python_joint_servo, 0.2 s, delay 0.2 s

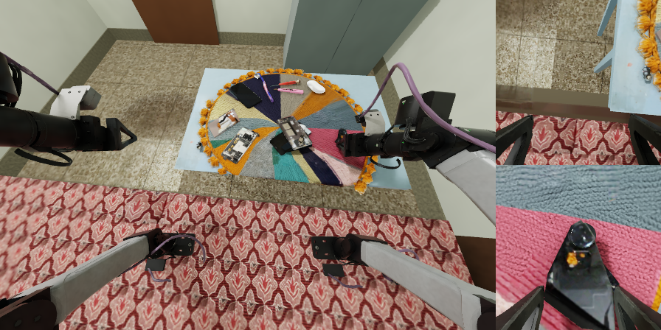R joints -6 77 60 -43 -7 -10, 333 -326 37, 50 7 -86, 10 -99 -2, 63. L joints 14 75 90 -80 6 10, 272 356 163, 44 -1 -90, 3 -100 2, 86. Camera 88 7 459, 36 3 -93, 2 -100 -2
right.servo_j([-0.108, 1.346, 1.047, -0.750, -0.118, -0.175])
right.gripper.move(0.063)
left.servo_j([0.236, 1.304, 1.572, -1.392, 0.112, 0.176])
left.gripper.move(0.086)

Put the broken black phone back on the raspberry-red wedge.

right.servo_j([-0.112, 1.369, 1.033, -0.733, -0.099, -0.181])
right.gripper.move(0.059)
